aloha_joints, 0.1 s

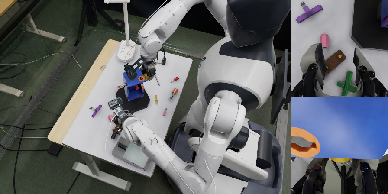R joints 37 -86 -35 -90 49 20 68, 369 10 231, 1 1 -100, 70 -71 0, 40. L joints 90 -51 -75 -109 48 -17 -43, 456 195 94, 60 -51 -62, -63 -78 2, 49. Camera 110 743 1244, 19 -51 -84, -94 -35 0
[1.579, -0.888, -1.302, -1.901, 0.832, -0.291, -0.757, 0.38, 0.639, -1.501, -0.603, -1.566, 0.854, 0.354, 1.182, 0.32]

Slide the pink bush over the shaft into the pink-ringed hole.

[1.467, -0.897, -1.250, -1.848, 0.807, -0.276, -0.894, 0.39, 0.639, -1.501, -0.603, -1.566, 0.854, 0.354, 1.182, 0.28]
